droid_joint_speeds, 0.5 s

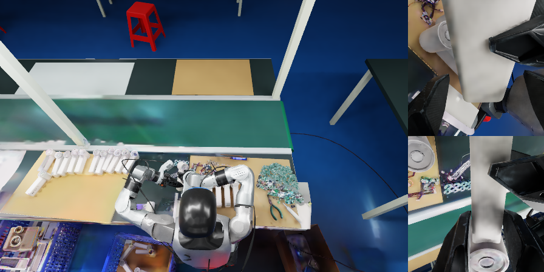R joints -108 -29 90 -22 -16 24 51, 266 105 158, 46 45 -77, -13 89 44, 27. L joints -51 76 -33 0 -75 74 -60, 230 121 130, -8 -84 -54, -53 -42 73, 67. Camera -150 -32 1132, 55 4 -84, 3 -100 -2

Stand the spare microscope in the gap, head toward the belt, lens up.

[0.08, -0.61, 0.08, -0.19, 0.11, -0.55, -0.06, 1.00, 0.13, 0.21, 0.03, -0.01, 0.11, -0.24, -0.23, 0.17]
